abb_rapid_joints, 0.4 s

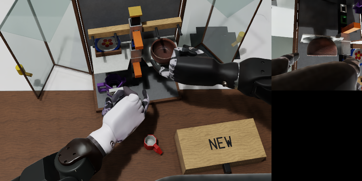R joints -73 -44 77 13 -98 -2 -35, 539 -28 205, 79 36 -50, -42 91 -1, 79, tips -25 74 167, -26 170 168, -36 102 114, -47 103 106, -63 105 95. L joints -34 34 -48 -28 107 -12 -26, 456 86 141, 85 20 -48, 26 -96 6, 75, tips 14 90 156, 12 181 151, 27 113 100, 43 111 100, 65 111 101. Camera 97 54 858, 46 0 -89, 1 -100 0
T_ROB_R: MoveAbsJ [-73.0,-43.8,76.6,13.1,-98.3,-1.7,-34.6], vmax, fine, tool0;
T_ROB_R: g_MoveTo 79.1;
T_ROB_R: Set_thumb [-25.5,74.3,166.6];
T_ROB_R: Set_index [-26.3,170.3,168.0];
T_ROB_R: Set_middle [-35.6,102.1,114.2];
T_ROB_R: Set_ring [-46.6,103.2,106.5];
T_ROB_R: Set_little [-62.8,104.8,94.8];
T_ROB_L: MoveAbsJ [-34.4,34.4,-47.9,-28.1,106.9,-12.0,-25.9], vmax, fine, tool0;
T_ROB_L: g_MoveTo 75.0;
T_ROB_L: Set_thumb [13.9,90.2,156.0];
T_ROB_L: Set_index [11.5,181.1,151.4];
T_ROB_L: Set_middle [26.6,113.2,100.4];
T_ROB_L: Set_ring [43.0,110.9,99.8];
T_ROB_L: Set_little [65.5,110.7,101.4];

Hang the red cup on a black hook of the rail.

T_ROB_R: MoveAbsJ [-73.0,-43.9,76.6,13.1,-98.2,-1.8,-34.5], vmax, fine, tool0;
T_ROB_R: g_MoveTo 85.4;
T_ROB_R: Set_thumb [-25.5,75.0,166.5];
T_ROB_R: Set_index [-26.4,170.0,168.1];
T_ROB_L: MoveAbsJ [-35.9,32.2,-49.6,-29.5,90.5,-7.3,-36.6], vmax, fine, tool0;
T_ROB_L: g_MoveTo 68.1;
T_ROB_L: Set_thumb [14.0,91.0,156.0];
T_ROB_L: Set_index [11.8,178.9,152.0];
T_ROB_L: Set_middle [26.6,113.2,100.3];
